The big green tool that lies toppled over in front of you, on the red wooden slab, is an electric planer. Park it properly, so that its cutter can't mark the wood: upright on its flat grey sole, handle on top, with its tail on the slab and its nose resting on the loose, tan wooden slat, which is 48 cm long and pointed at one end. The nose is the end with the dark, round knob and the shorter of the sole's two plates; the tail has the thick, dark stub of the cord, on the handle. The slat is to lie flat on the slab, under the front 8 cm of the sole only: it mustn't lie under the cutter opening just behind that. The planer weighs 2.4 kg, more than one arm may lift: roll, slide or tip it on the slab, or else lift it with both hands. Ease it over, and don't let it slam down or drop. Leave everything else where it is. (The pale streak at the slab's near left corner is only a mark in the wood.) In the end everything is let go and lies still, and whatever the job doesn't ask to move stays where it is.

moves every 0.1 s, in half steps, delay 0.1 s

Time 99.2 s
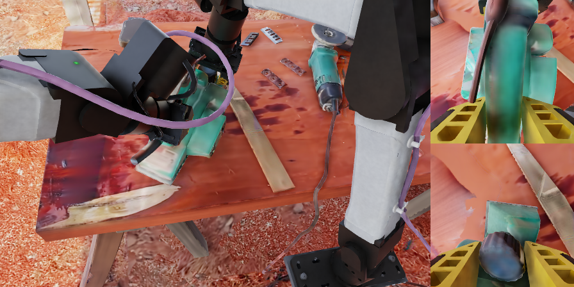C554 R514616379489596525595517472046 L496607342523575562592504462032

R558500490499556502490 L563386568539558453490
R559500488499556502490 L565386569539560453490
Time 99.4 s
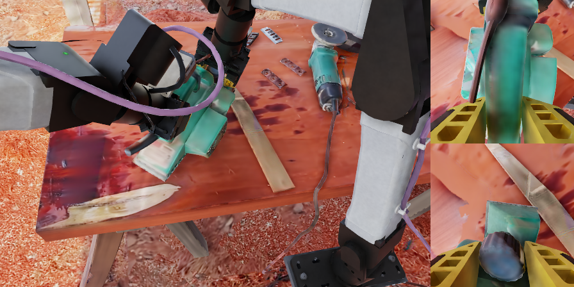C554 R518616379492596525591517461046 L496607344530575559587504451032

R545500488499542502490 L567386561537546452490
R548502487500544500490 L572388564536548451490
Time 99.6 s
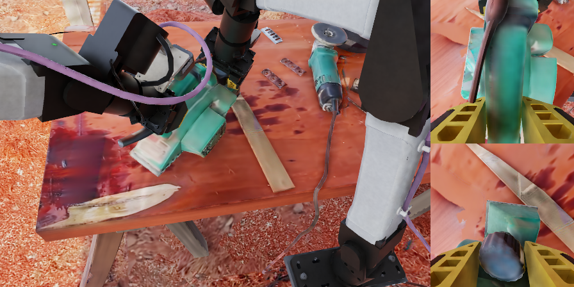C554 R520615378494596526586518452046 L495607346535575556582504442032

R554506484500546500490 L576392566533554452490
R564512482498554499490 L576400570531560455490
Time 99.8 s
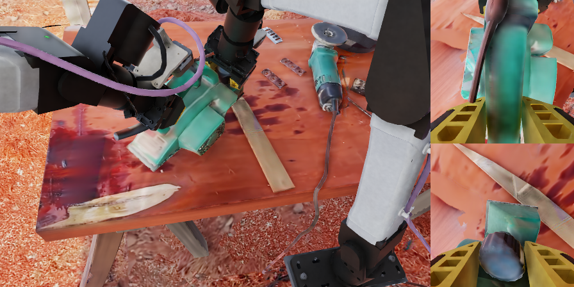C554 R522614378495596527582520446046 L495606348539575554577506436032

R564516478496556498490 L576404570528564456490
R563514477497558496490 L573408567527564455490
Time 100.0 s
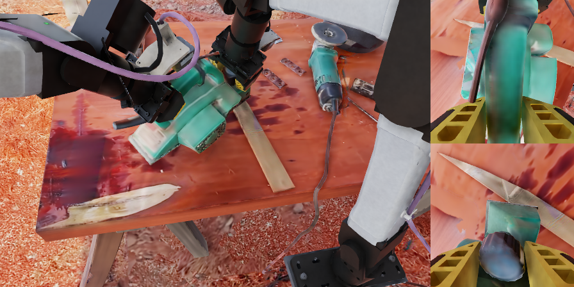C554 R526614377497596527575520437046 L496606350544575549569506428032

R558518477496556495490 L570412560526562457490
R554520472496552495490 L567420552522560455490
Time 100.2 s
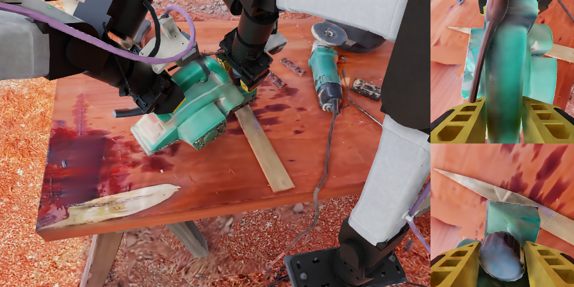C554 R530614377499596527567521429046 L497605354549576544561507421032

R547530471494546494490 L567430543519554456490
R544538469493542492490 L569442537516550454490
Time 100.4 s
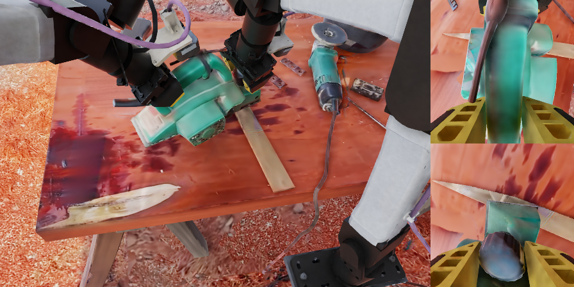C554 R532614376500596528560522423046 L497605356552576539553508415032

R538548473493534492490 L566452529514542453490
R532552474493528492490 L565462526514536453490
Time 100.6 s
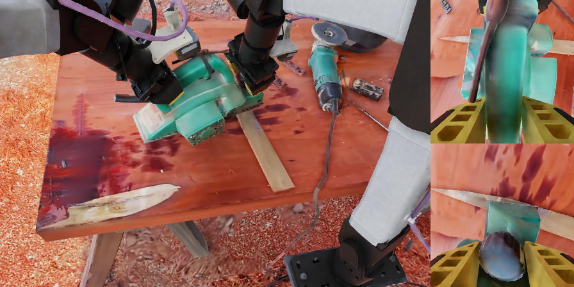C554 R533616375502596527555522419046 L497606358554576536547507412032

R528554474493522492490 L560472519510530456490
R527552476491518491490 L559480514508524456490
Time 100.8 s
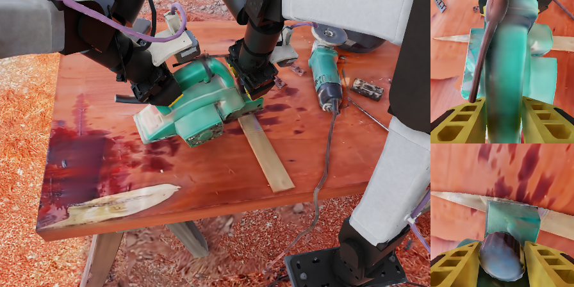C554 R534618374502596526552521418046 L497608358555577533545507411032

R528548474491516488490 L551490507503522461490
R528546470489516487490 L543504501498518465490
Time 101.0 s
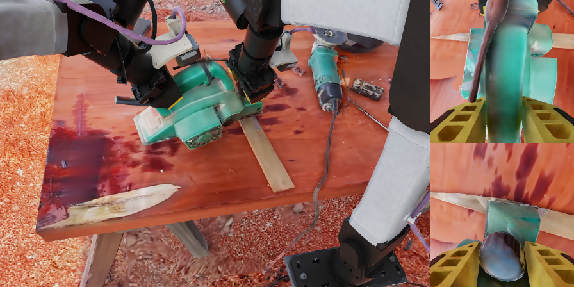C554 R534620374502597526551521417046 L497610358554577532544507410032

R529550468485514485490 L537518495494516469490
R530550466484514484490 L533528490490516472490
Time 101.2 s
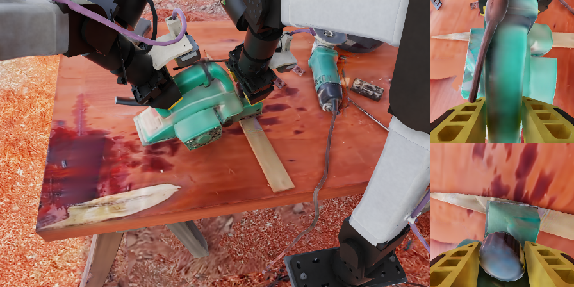C554 R534620374501597526551521417046 L497610358554578532543507410032

R531550464484514484490 L530536487487514475490
R531550464484514484490 L529538488487514475490
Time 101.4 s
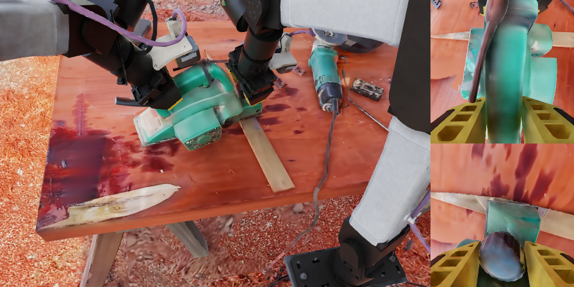C554 R534621374501597526551521417046 L497610358554578532543507410032

R532552463482514483490 L526544485486514476490
R532552463482514483490 L525548484483512477490
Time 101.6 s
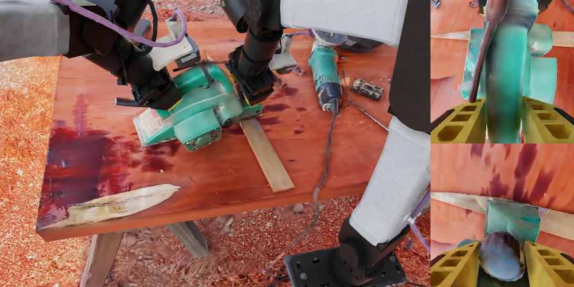C554 R534621374501597525551521416046 L497611358554578531543506410032

R532550463482512483490 L521552482482512479490
R533552464480512482490 L519558481481510481490
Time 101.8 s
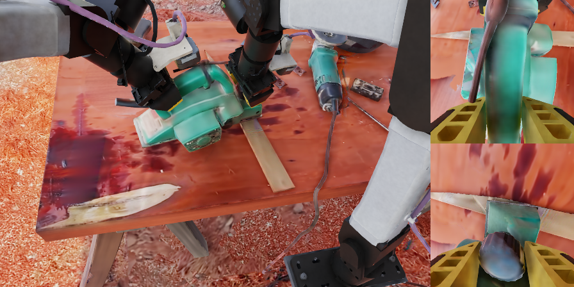C554 R534622373501597525551521416046 L497611358554578531543506410032

R533552464481512481490 L518562480480510482490
R533552464481512481490 L516566479479510484490
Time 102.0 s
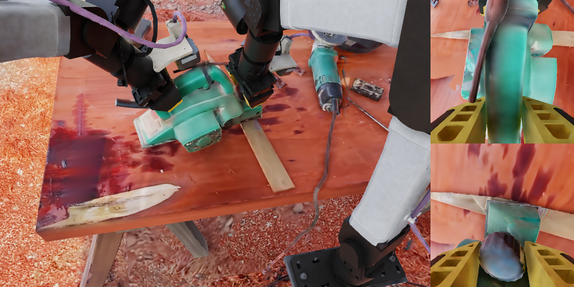C554 R534622373501597525550520416046 L497611358554578531543506410032

R534554462481512481490 L515570476476510485490
R534554462481512481490 L515570476476510485490
R533552464481512481490 L514568478478508486490
R532550465481512481490 L512566477478508486490
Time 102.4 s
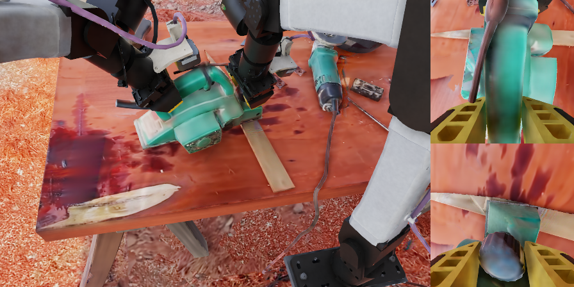C554 R534622373502597524550520416046 L497612357555578530542505410032

R532548465481512481490 L512564477479508484490
R530546466482510483490 L514562478479508484490
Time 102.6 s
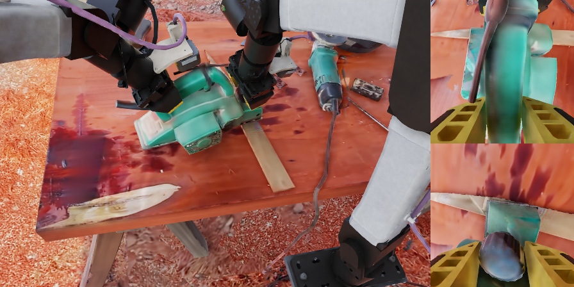C554 R534623372502597524550519416046 L497612357554578530542505410032

R530538471485510485490 L516558479481510485490
R528524479489510487490 L516544484485508485490
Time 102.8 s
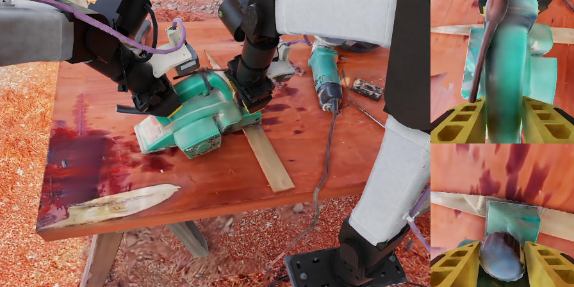C554 R534626371504598521550516415046 L497615356555579527542501409032

R524508486494508490490 L515524490491506486490
R518508484493506492490 L513516489492506489490
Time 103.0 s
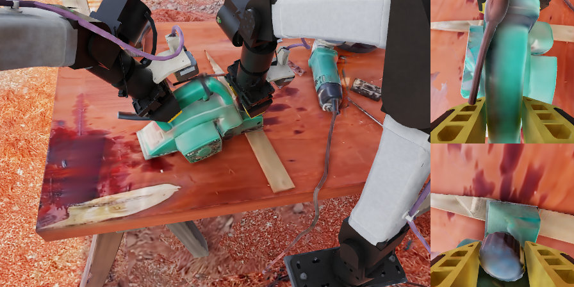C554 R535627370506598520550514414046 L497618356557578525541499409032

R517508486492506493490 L513514489491504491490
R515508485491504495490 L513512489490502493490
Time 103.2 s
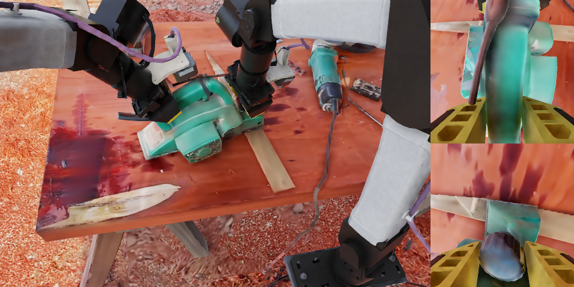C554 R535627370507598520549514414046 L497618356558578525540499409032

R514508487491504495490 L513512489490502493490
R514508487493504496490 L513512489490502493490
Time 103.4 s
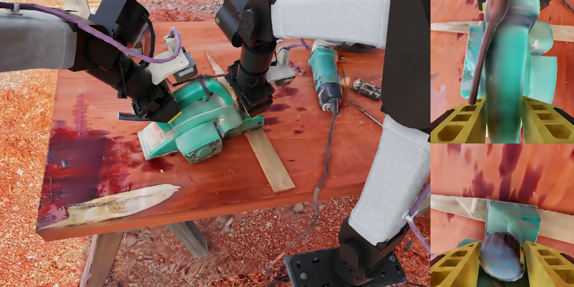C554 R535627370507598520549514414046 L497618356558578525540499408032

R514506487493504496490 L511510488489502494490
R507510490494498494527 L505534469482506499540
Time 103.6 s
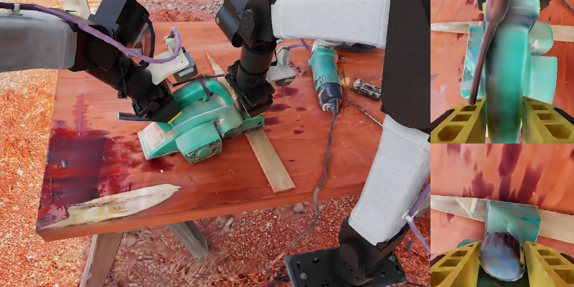C554 R535627370507598520549514414046 L498618356558577525540499408032

R500514496496490495527 L498556449472510505540
R496516498497484496523 L491570436467512510535
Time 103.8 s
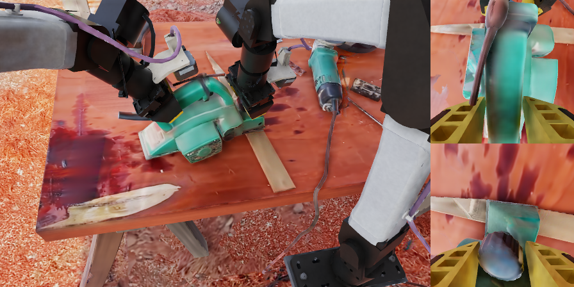C554 R536627369509598518546512412059 L498617358560575527541500409054

R484492509504476497500 L470558418460514515505
R481470506505476498500 L455536414462514516500
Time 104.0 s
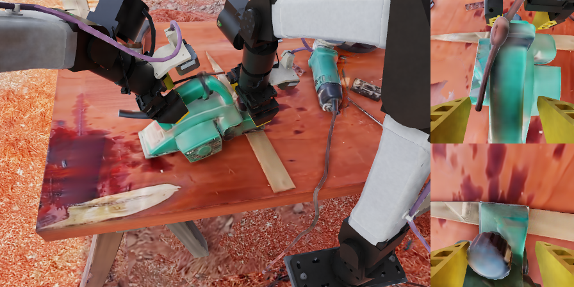C554 R537627367510598516544510411071 L499616359561574530542502409073

R479434500504478500500 L442492414466512516500
R480402498506480501500 L434446412470512513500
